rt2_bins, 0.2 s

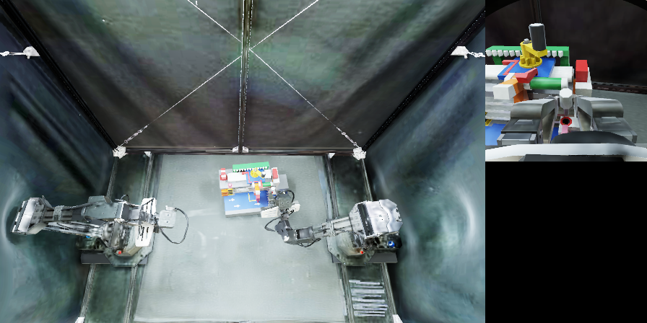R 178 -130 156, 94 19 -27, 19 -98 -2, 14. L 3 283 253, 0 -30 -95, 100 -1 0, 0. Camera -204 28 1219, 43 -3 -90, -1 -100 3

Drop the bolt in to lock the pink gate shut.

0 128 130 130 129 133 128 255 128 128 128 128 128 128 255
